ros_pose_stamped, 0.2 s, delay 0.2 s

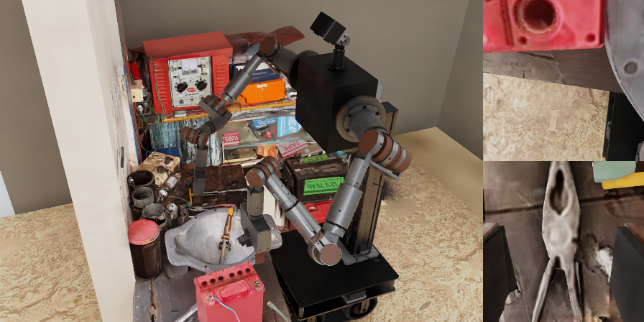R 495 -105 74, 13 -4 -99, -29 -96 0, 38. L 454 452 259, 0 1 -100, 0 -100 -1, 72. Camera 871 1475 1358, -28 -78 -56, -94 34 0
right_pose: {position: {x: 0.4953, y: -0.1049, z: 0.0737}, orientation: {x: 0.987, y: -0.145, z: 0.066, w: 0.010}}
right_gripper: {position: 0.0380}
left_pose: {position: {x: 0.4543, y: 0.4522, z: 0.2586}, orientation: {x: -1.000, y: -0.001, z: 0.001, w: 0.005}}
left_gripper: {position: 0.0720}

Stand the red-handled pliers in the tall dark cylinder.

right_pose: {position: {x: 0.4955, y: -0.1053, z: 0.0481}, orientation: {x: 0.989, y: -0.144, z: 0.019, w: 0.004}}
right_gripper: {position: 0.0378}
left_pose: {position: {x: 0.4544, y: 0.4524, z: 0.2586}, orientation: {x: -1.000, y: -0.002, z: 0.002, w: 0.005}}
